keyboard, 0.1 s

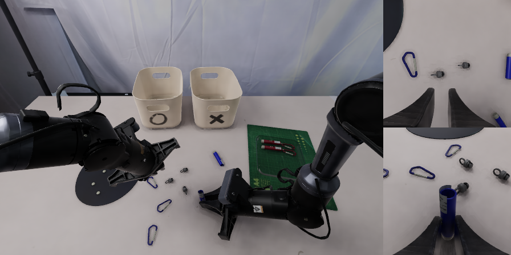R 38 469 227, -81 51 29, 34 1 94, 12. L -86 381 269, 21 88 42, 85 -38 36, 14. Camera 493, 0 68 74, 100 0 0

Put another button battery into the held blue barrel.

R> x12 L> a2 f1 i2 e3 j1 x1
